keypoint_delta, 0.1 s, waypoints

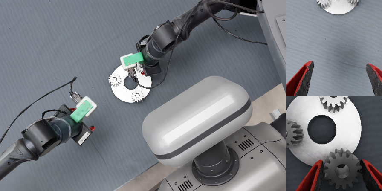R -2 1147 273, -31 94 -11, -30 1 96, 42. L -172 1031 86, 24 94 25, 73 0 -69, 65. Camera 1208, 0 99 15, 100 0 0

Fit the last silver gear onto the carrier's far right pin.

R497499498497501514505501487 L500499501502501496495501501
